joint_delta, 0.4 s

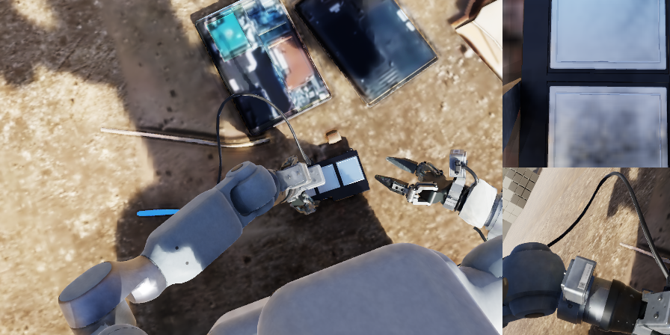R joints -74 8 -44 103 111 41 -52, 222 -230 298, 69 70 -19, 31 -52 -80, 101. L joints 36 -72 52 -75 -7 30 26, 263 -137 24, -2 -51 -86, -100 3 1, 85. Camera 130 62 1452, 15 -6 -99, -35 -94 0

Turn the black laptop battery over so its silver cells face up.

R462502543500493494503501 L494492519527487482485481
